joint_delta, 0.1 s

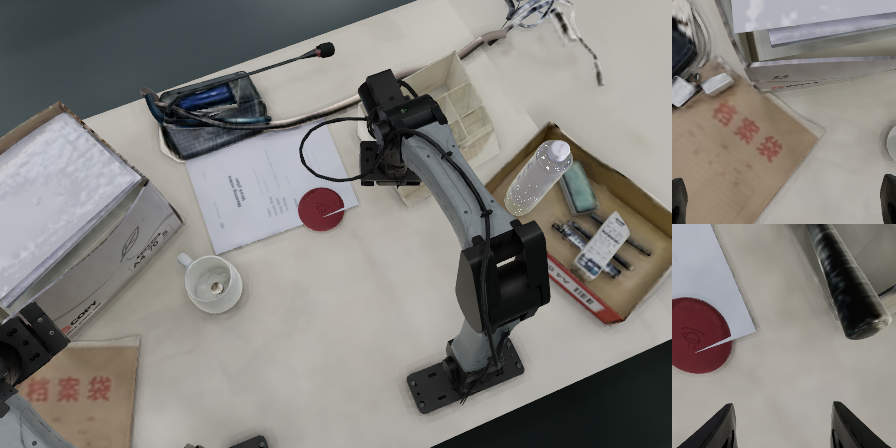R joints 2 101 86 -68 -2 22, 352 -213 142, 12 3 -99, -34 -94 -7, 49. L joints 32 78 97 -85 6 12, 242 365 307, 41 13 -90, 33 -94 1, 94. Camera 8 9 1082, 30 -11 -95, -36 -93 0

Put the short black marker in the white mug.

R473476478523532438501 L500500500500500500501
